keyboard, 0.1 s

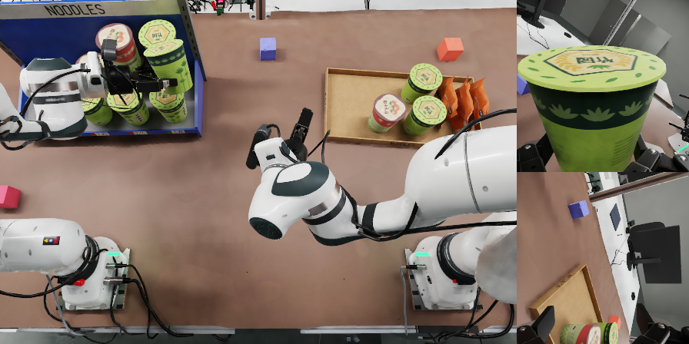R 105 746 412, 28 40 87, 24 -91 35, 90. L -240 743 557, 95 24 22, 32 -53 -78, 81. Camera 1034, -1 94 35, 100 1 0

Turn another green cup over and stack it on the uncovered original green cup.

R> d17 f3 w8 i2 e7 j4 L> a10 f10 w3 i5 j2 x40
